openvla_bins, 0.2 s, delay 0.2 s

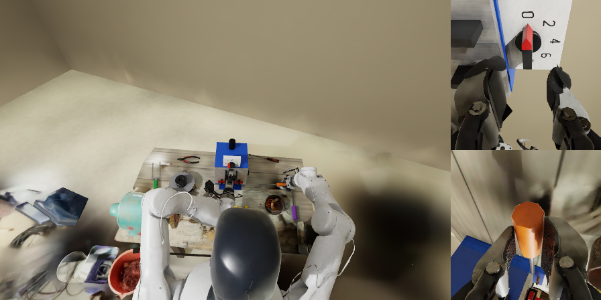R 355 212 1210, -25 30 92, -5 95 -32, 23. L 30 124 1056, 12 -71 70, 3 -70 -72, 34. Camera 1106, 2 -65 -76

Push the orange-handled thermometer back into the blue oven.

123 110 126 155 125 127 0 128 128 128 128 128 128 72
